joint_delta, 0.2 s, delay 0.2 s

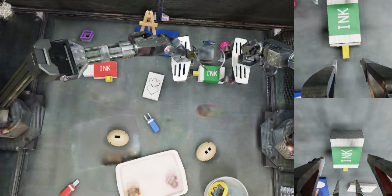R joints -52 -2 42 20 39 114, 223 -230 58, 1 27 -96, -100 1 -1, 65. L joints 25 44 -25 -16 44 33, 219 -124 49, -1 -50 -87, -100 2 0, 36. Camera -149 16 1015, 25 1 -97, 7 -100 1

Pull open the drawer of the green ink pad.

R510514501494493507500 L507470524498505506499
